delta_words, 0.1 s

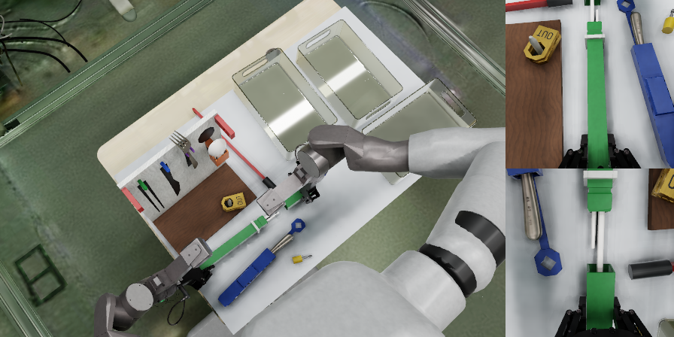R 118 1188 317, -8 99 -6, -59 0 80, 30. L -112 1188 142, 52 76 38, 60 -1 -80, 23. Camera 1206, 0 95 31, 100 0 0

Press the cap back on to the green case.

R left 18 near 16 tipaway 0 close 30 L right 0 tipaway 0 close 23
